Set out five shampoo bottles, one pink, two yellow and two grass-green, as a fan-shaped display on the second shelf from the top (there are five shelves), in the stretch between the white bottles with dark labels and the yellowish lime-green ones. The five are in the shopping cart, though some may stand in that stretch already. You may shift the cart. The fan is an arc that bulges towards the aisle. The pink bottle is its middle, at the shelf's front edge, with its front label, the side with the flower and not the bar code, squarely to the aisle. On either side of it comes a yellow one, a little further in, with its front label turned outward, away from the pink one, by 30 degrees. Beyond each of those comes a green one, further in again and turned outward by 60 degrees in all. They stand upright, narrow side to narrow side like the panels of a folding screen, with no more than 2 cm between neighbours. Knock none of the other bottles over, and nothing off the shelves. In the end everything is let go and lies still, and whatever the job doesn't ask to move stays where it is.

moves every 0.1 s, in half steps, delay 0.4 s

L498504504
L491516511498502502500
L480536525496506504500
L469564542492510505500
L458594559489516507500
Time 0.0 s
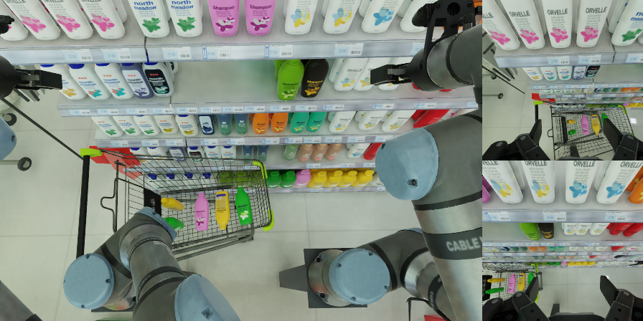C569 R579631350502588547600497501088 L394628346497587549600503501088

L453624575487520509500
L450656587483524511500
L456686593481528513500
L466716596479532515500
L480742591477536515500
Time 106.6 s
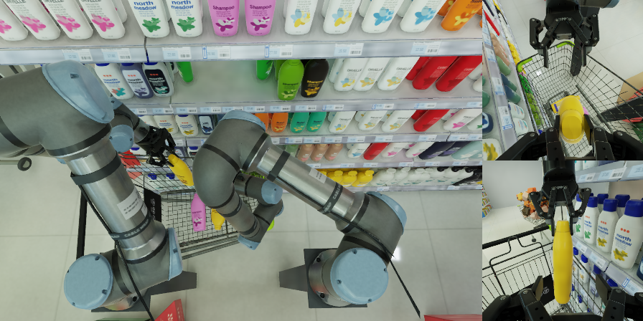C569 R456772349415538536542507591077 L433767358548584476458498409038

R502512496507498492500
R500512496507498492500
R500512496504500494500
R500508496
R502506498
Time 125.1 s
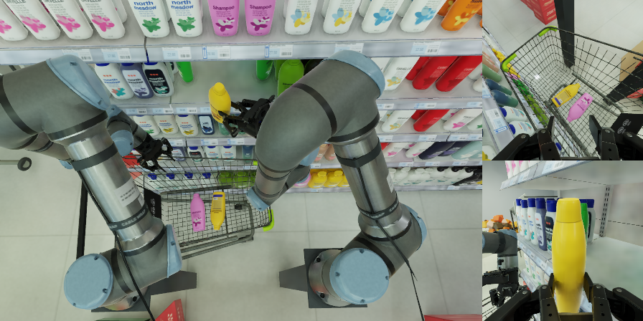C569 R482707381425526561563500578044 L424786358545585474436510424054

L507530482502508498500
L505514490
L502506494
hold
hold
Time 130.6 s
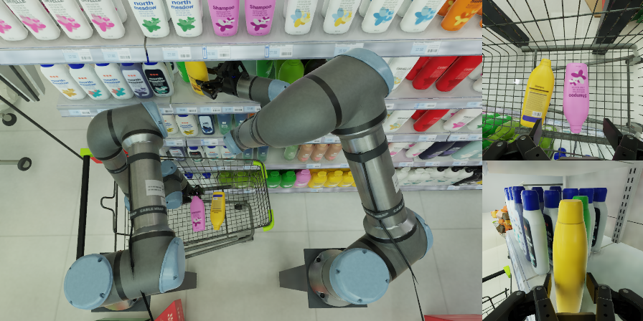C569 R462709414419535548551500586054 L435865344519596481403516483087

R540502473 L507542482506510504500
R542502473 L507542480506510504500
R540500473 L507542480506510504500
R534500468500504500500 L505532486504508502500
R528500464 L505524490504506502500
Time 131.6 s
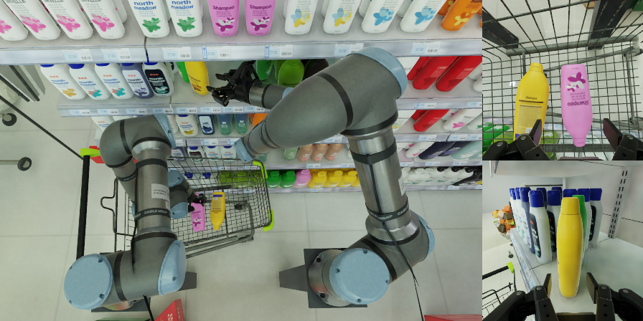C569 R472709407419534548552501586054 L437876339515598485401514493087

R511500459500508500500
R511500455500508500500
R511500453500510500500
R511502453500510500500
R511502453500510498500
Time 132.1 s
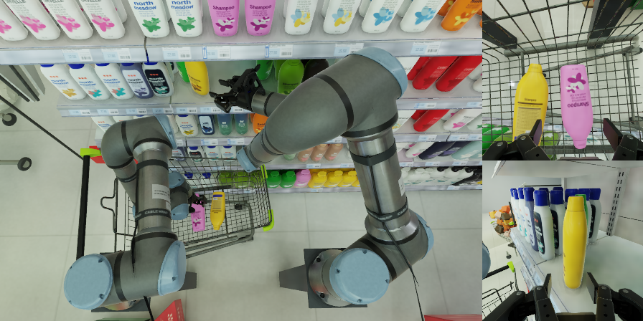C569 R474709401421534551554501584054 L437877338514598485401513494087

R509502454500508498500
R508502464500506498500
R506500466500506500500
R506500468
R506500468500506500500
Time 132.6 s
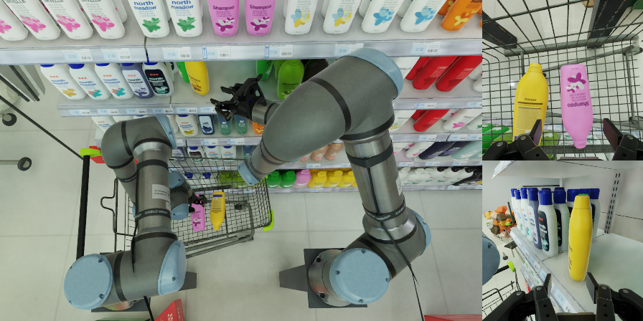C569 R476709394424534555558501581054 L437877338514598485401513494087

R506500470
R508500470500506500500
R506500474
R506502476
R505502478500504500500
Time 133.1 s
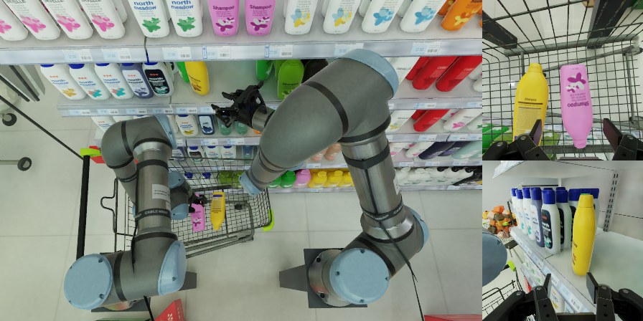C569 R477709389425534557561500579054 L437877338514598485401513493087

R505502480
R505500482
R503498486500504500534
R503496488500502500534
R503494490500502500534
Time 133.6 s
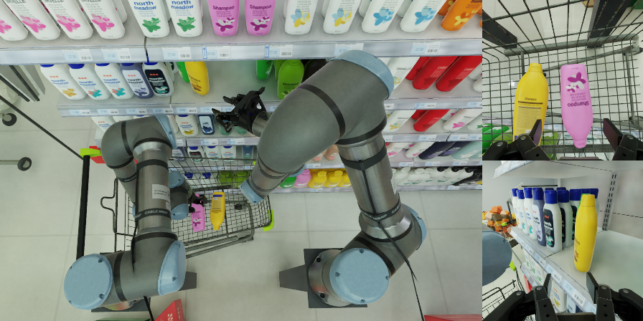C569 R478709385427534559562501578054 L437877338514598485401513493087

R503494490500502500534
R503494492500500500522
R503494492500500498508
R503496492
R501496492
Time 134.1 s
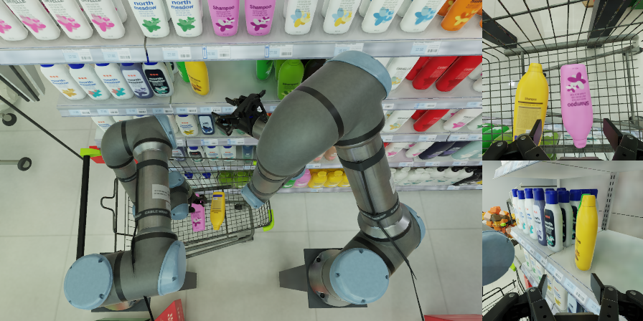C569 R478709383427534560564501577080 L437877338514598485401513493087

R501496492
R500496494
R502496494
R502496494
R502496494
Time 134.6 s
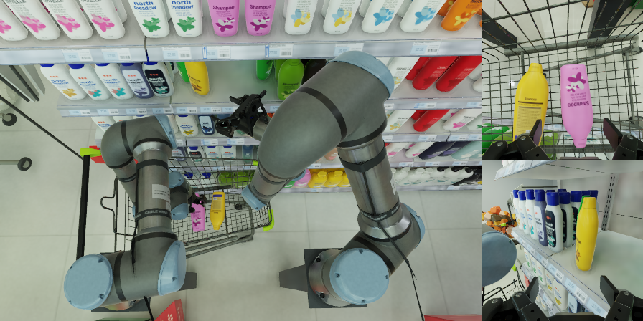C569 R478708382427534560564500577088 L437877338514598485401513493087

R502498494
R500498494
R500498496
R500500496
hold
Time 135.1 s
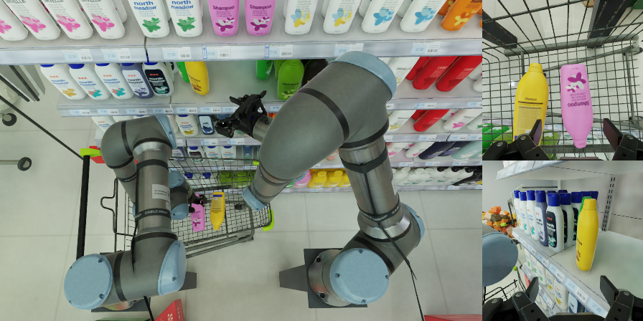C569 R479707381427534560563500577088 L437877338514598485401513493087

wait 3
L498512498
L496524496500498498500
L495536492
L495542490502494498500
L493546489502494498500
L493546489502494498500
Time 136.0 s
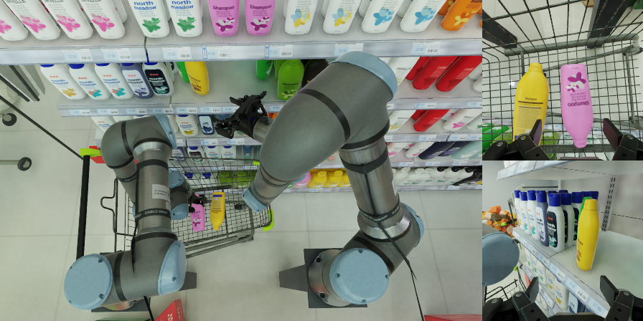C569 R479706380428535560564500577088 L437877338514598485401513493087

L493548489502494496500
L493546489502494496500
L495548490502494496500
L497548490
L499548490
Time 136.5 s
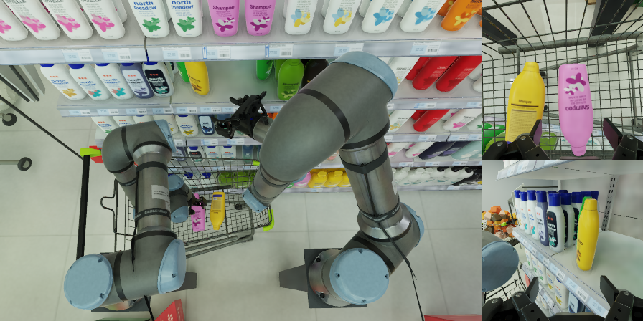C569 R479706380428535560564500577088 L436883337515598486401514491087

L499548490500496498500
L499548492
L499550490500496500500
L501550490
L501540492
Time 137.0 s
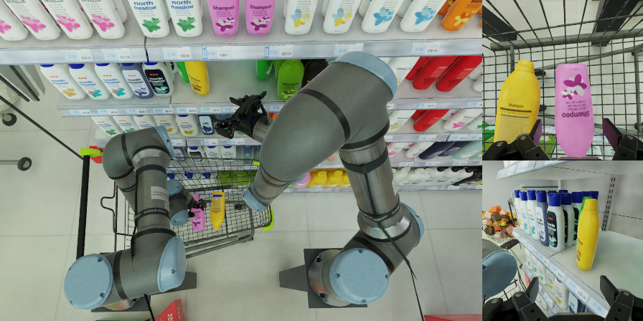C569 R479706380428535560564500577088 L436890336517598488402516489087

L503538492
L504540494
L507542492
L509546493
L509548493500498498500
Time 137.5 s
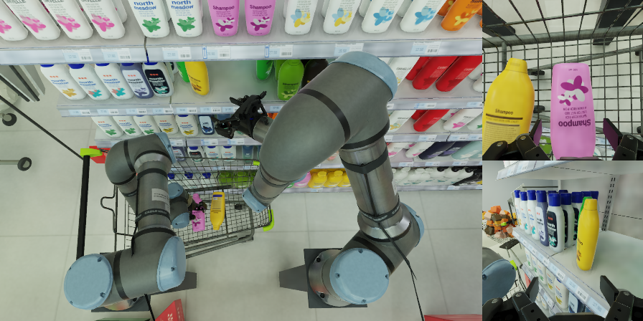C569 R479706380428535560564500577088 L436898335518598488402516488087

L509544493
L506532494
L504522496
L502514496500500500460
L502508498500500500460
